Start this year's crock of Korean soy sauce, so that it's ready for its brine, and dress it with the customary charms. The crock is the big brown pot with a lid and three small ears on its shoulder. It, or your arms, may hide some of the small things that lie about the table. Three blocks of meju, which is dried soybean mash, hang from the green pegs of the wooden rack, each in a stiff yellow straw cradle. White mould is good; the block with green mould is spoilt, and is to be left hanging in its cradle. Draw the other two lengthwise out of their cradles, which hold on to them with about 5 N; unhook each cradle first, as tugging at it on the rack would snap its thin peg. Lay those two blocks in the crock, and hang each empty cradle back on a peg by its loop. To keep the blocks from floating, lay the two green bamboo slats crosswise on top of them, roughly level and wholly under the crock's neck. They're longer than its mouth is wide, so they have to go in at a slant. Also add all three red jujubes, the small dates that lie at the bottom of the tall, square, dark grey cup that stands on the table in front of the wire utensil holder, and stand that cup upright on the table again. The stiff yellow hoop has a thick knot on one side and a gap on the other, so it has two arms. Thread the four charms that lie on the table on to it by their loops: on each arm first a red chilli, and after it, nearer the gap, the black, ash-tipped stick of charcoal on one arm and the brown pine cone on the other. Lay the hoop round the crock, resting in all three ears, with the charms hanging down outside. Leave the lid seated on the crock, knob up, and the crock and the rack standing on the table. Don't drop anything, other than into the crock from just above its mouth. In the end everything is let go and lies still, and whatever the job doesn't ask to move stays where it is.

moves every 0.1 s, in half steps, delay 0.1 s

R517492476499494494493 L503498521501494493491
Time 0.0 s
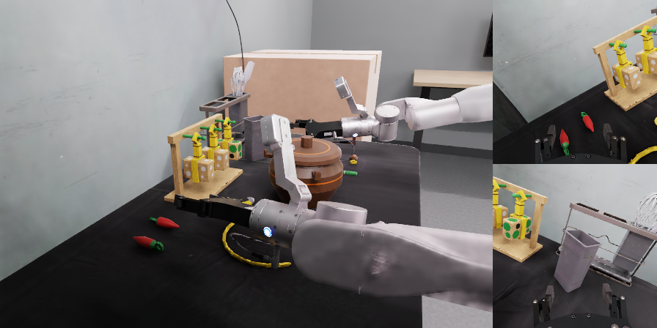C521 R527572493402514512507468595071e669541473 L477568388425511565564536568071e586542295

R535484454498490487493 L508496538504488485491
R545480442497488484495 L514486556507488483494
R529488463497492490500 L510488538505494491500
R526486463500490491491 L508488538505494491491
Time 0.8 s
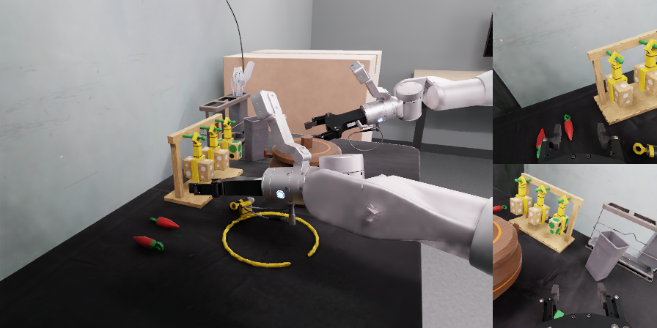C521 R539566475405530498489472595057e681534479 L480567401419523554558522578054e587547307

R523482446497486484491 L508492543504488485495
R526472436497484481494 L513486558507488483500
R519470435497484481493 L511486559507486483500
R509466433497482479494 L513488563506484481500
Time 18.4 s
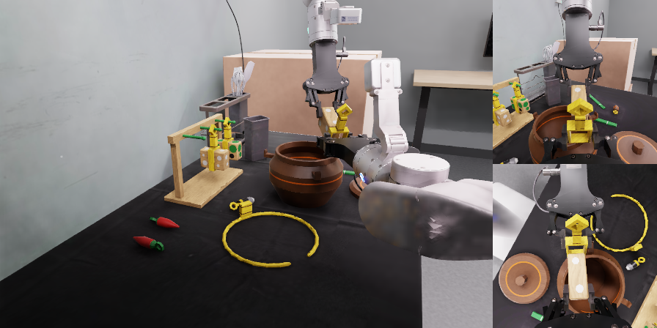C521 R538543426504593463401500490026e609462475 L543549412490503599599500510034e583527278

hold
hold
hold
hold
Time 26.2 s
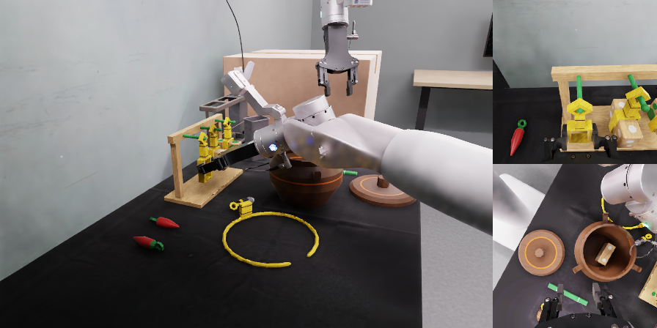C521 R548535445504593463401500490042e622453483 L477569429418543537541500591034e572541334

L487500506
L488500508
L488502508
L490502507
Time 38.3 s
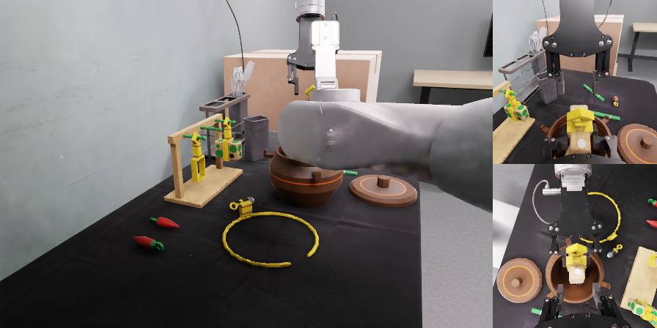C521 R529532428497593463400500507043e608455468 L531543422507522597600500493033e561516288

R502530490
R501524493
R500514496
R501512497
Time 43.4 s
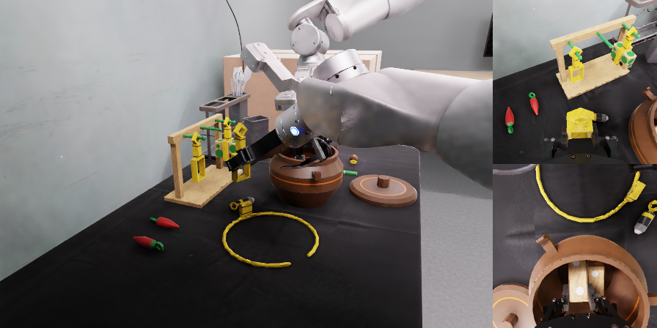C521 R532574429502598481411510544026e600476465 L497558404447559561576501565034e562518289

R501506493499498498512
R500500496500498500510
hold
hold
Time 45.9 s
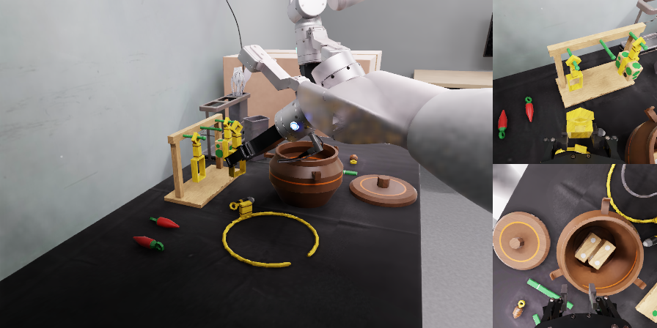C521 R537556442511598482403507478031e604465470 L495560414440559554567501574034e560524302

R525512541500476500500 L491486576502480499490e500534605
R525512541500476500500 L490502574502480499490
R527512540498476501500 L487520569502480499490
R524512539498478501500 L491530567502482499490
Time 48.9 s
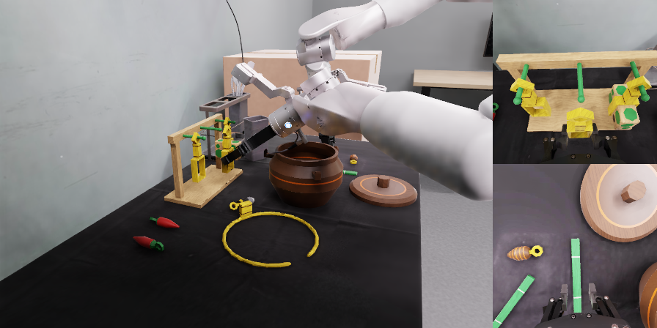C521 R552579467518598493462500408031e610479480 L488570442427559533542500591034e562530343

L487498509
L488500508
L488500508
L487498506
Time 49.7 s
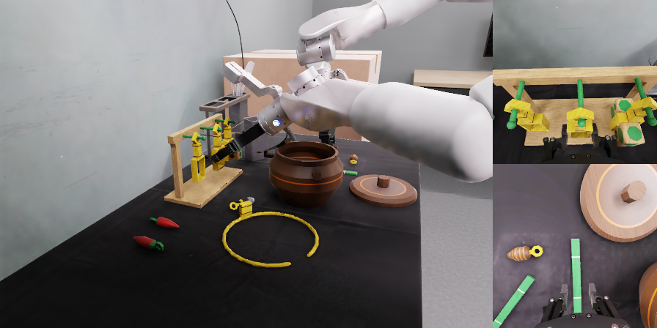C521 R552579467518598492461500408031e610479480 L483570445427559533542500591034e560526347

L487504506e489482510
L488502504
L495502503
hold
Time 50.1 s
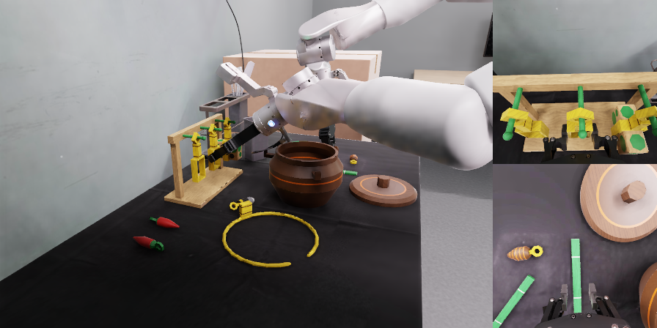C521 R552579467518598492462500408031e610479480 L481570446426559533542500591034e559524348

hold
hold
hold
R500514500 L500500500500500500516
R502530499 L500500500500500500516
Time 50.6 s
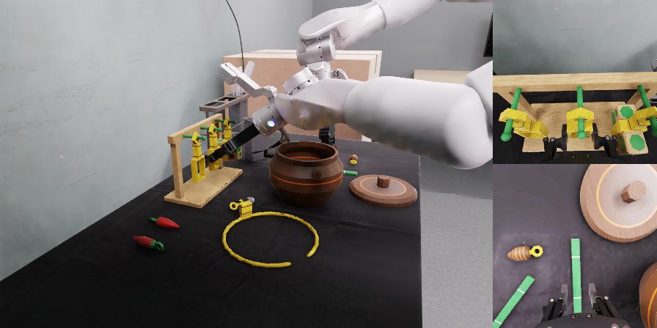C521 R552580467518598492461500408031e610480480 L481570446427559533542500591035e559524349

R504538498 L502498499500500500512
R502538495
R502538495 L523482488
R502540495 L542466477
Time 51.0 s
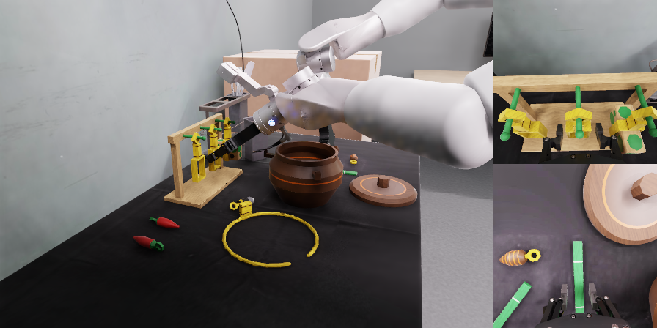C521 R553586467518598492461500408031e609484479 L481570446427559534542500591049e559524349

R501524497499500498469 L543466461501502497500
R500508496500500500469 L532474444500504496500
R499502494500500500480 L522480436497502495500
R498500496500500500488 L519482435497504495500
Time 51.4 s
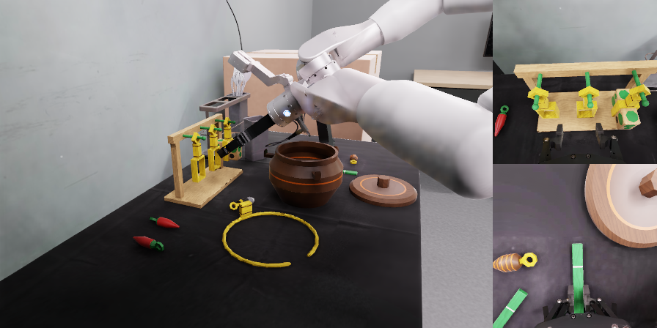C521 R553591467519598493461500408013e608487478 L489563437428561534543500591049e558528337

R499500498500500500488 L516482434497504495500
R501500497500498500488 L512484425497502495500
L509488451
L508488449499502498500
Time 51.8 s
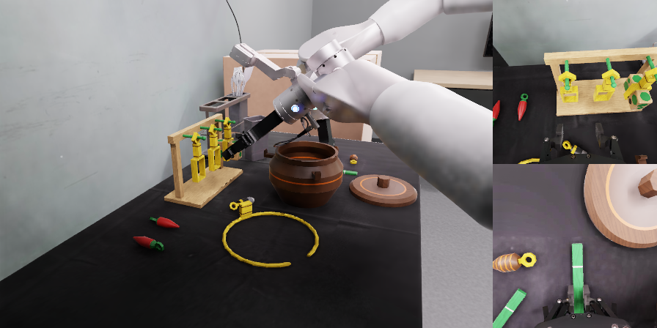C521 R553591467519598493462500408013e608487478 L492560425431564534545500590049e558529324

L516488438497504495500
L514484424496504496500
L507488447
L508488449498502496500
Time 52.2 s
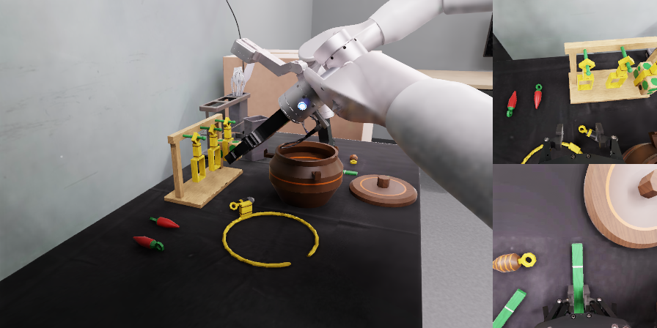C521 R553591467519598493462500408013e608487478 L495558413434566535547501588049e558528313

L515486439497504495500
L512482425497504495500
L507488447
L507488447497502499500
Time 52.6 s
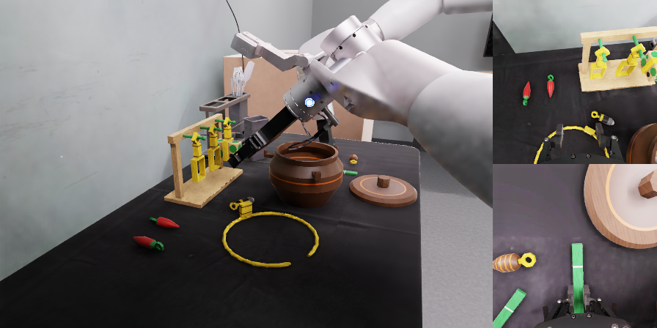C521 R553591467519598493462500408013e608487478 L497555402437569535549500587049e560525302

L516486438497504495500
L514484429496502496500
L507486447
L508490458499502498500
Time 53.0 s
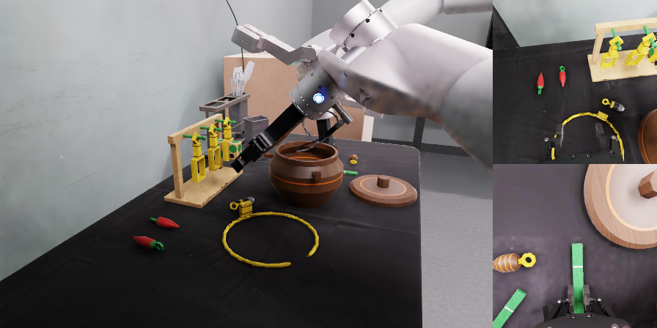C521 R553591467519598493462500408013e608487478 L499552390439572535551501586049e562521292

L510492462498504496500
L506492462
L506494471
L505496475499502498500
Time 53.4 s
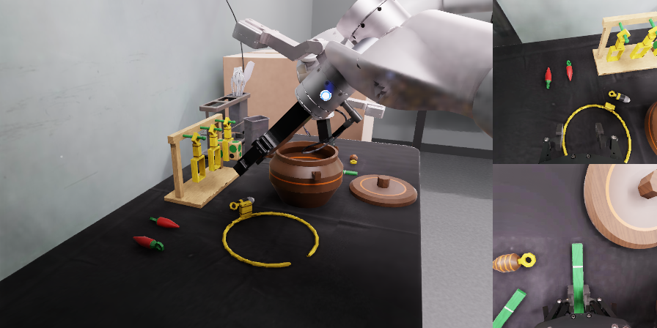C521 R553591467519598493462500408013e608487478 L500551384441573535552501585049e564517285

L505496479
L505494482
L506496486499500498500
L504496485
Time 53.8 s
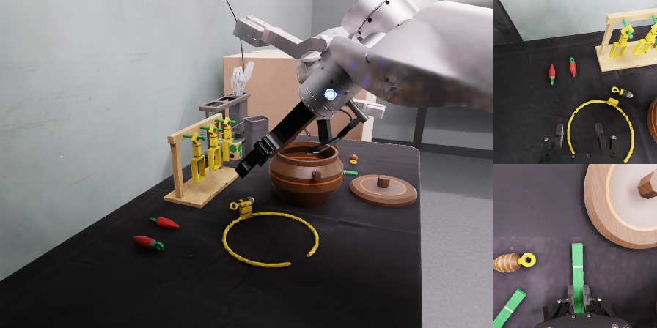C521 R553591467519598493462500408013e608487478 L501550380442573535553500585049e566514281

L504496485
L504498489499502498500
L504500496
hold
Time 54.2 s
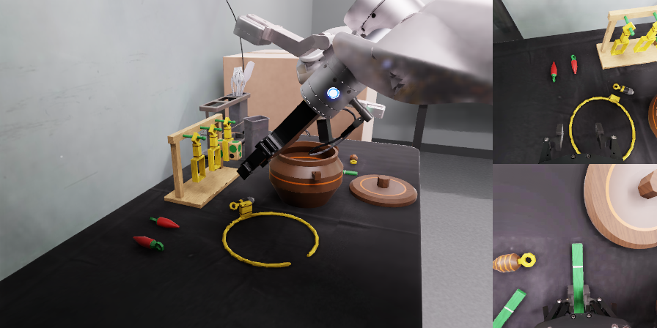C521 R553591467519598493462500408013e608487478 L502550377443574536553500585049e566513279

hold
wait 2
R498468496500502500490
R499436494501504502490
R508406480506512508490
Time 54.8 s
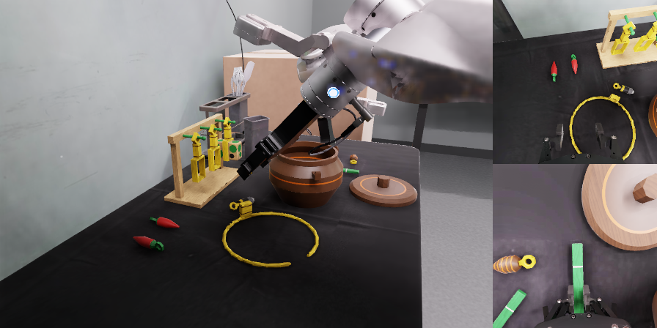C521 R554587465519598492461500408013e609484479 L502550377443574536553500585049e566512279

R523396466511518513490
R526394445512520514490
R519398435512522516490
R499428431512520516490
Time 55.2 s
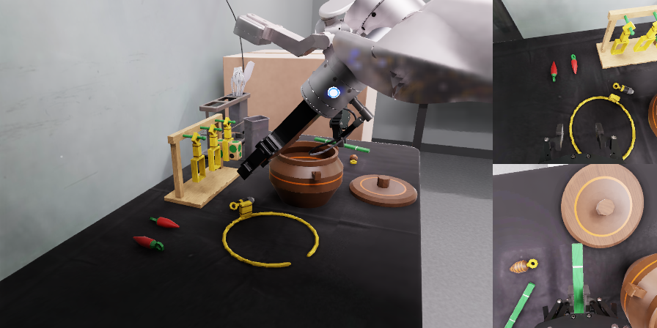C521 R557568457510599498448504415013e616468484 L502550377443574536553500585049e566512279

R482454433512518514490
R480468432511518513490e474456457
R487480455506510508490e482462464
R475480468508508507490
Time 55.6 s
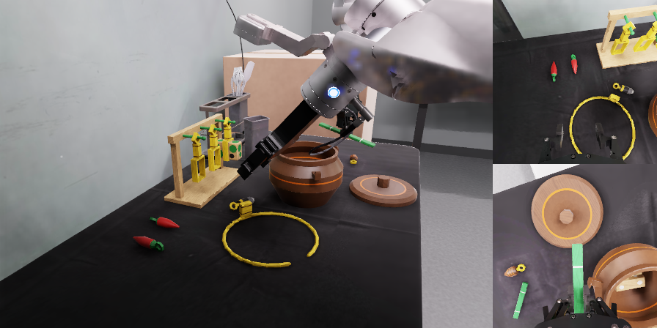C521 R555559444501600504437504423013e615459480 L502550377443574536553500585049e566512279

R462476463509516509490
R453468445511518513490
R467478460507512510490e477474453
R458480469507512510490e477478449
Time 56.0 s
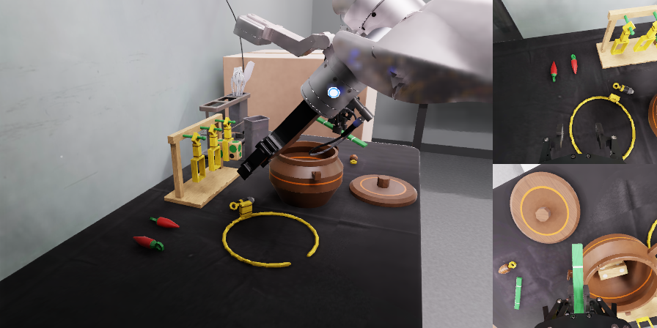C521 R549555438496599511429505430013e610455473 L502550377443574536553500585049e566512279

R445478483511518513490
R444478476511518513490
R464486482506512508490
R469494491505510506490
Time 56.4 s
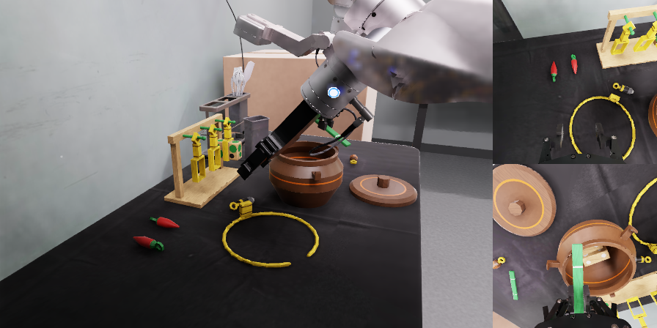C521 R539551432490598518421503438013e605453462 L502550377443574536553500585049e566512279

R470498502505510506490
R471500501504510504490
R477500503504508504490
R480500501502506504490
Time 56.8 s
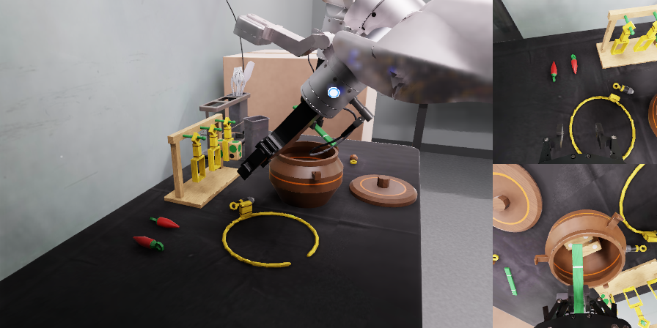C521 R533550432487597522417502444013e603454458 L502550377443574536553500585049e566512279

R483500502502506504490
R484500503504506503490
R486500503504506503490
R486500503502506504490
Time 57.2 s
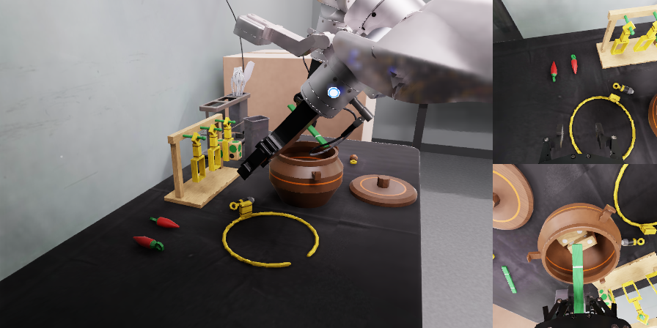C521 R530550432486596525415501447013e601455456 L502550377443574536553500585049e566512279

R489500501
R496502500
hold
hold
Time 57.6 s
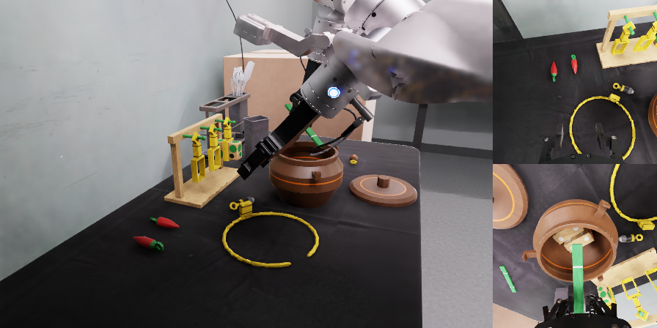C521 R528550433485596525414501449013e600456455 L502550377443574536553500585049e566512279

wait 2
R501528497
R502556495503500501490
R507568492
R508564489
R507554488e488546504
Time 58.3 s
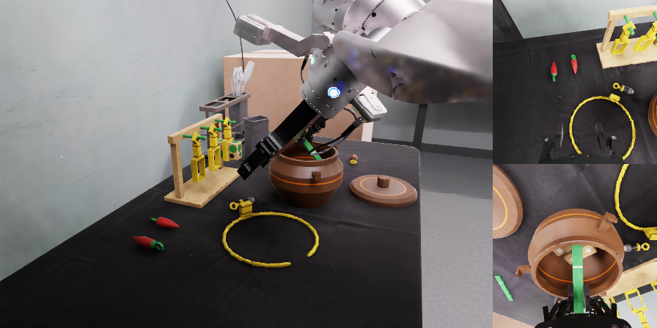C521 R529560432485595527414501449013e598460454 L502550377443574536553500585049e566512279

R510546484e490544507
R511538481
R510530488
R505524491493500495490
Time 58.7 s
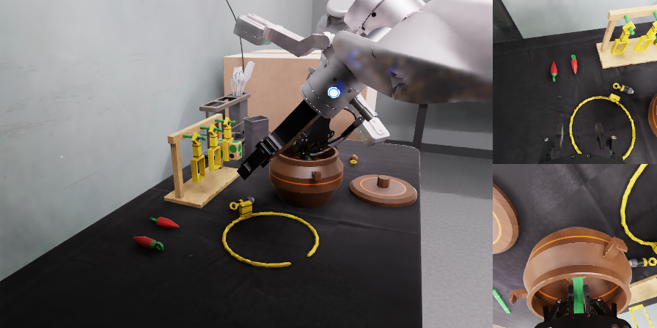C521 R530569429485595527414501449013e596468454 L502550377443574536553500585049e566512279

R504524494487500491490
R500518500479502488490e504534527
R498514505475502486490e506536530
R495512509475502486490
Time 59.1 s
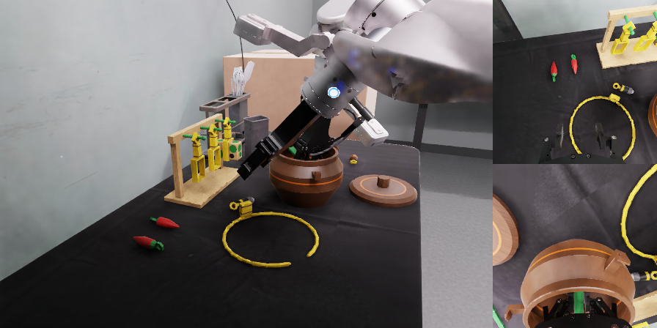C521 R531573428492598516415501448013e596472457 L502550377443574536553500585049e566512279

R496510506475502486490
R496510506475502486490
R495510507475502486490
R496514504476502487490
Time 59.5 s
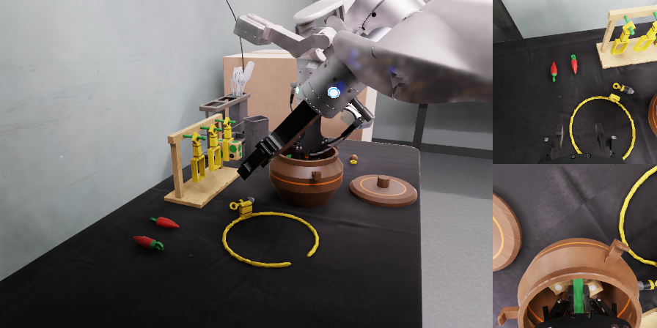C521 R530575429502600499415501447013e597479459 L502550377443574536553500585049e566512279

R497514504479504488490
R498512501484502490490
R497506499492502497514
R498502496497500499513
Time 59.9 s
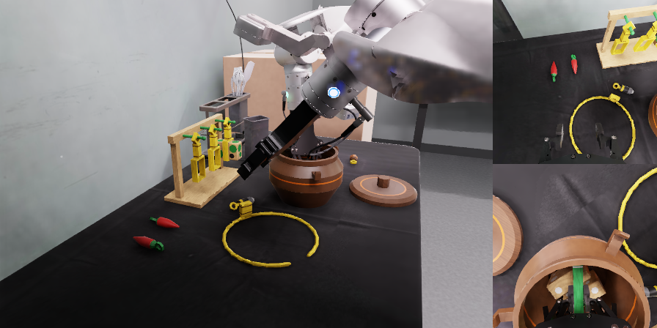C521 R530578430510599486415501448014e596485459 L502550377443574536553500585049e566512279

R502500499500500500511
R500498500
hold
R497498504
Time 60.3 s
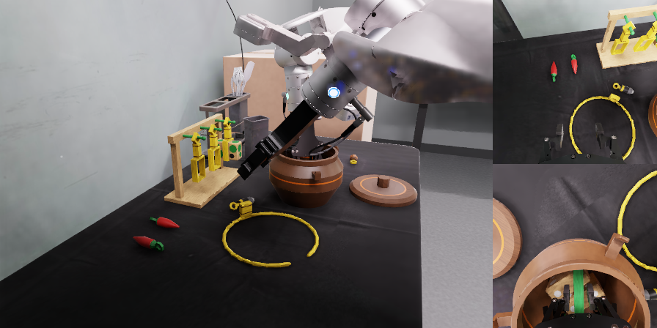C521 R530578429510599486415501448025e596486459 L502550377443574536553500585049e566512279

hold
hold
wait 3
R500460500
R500422500
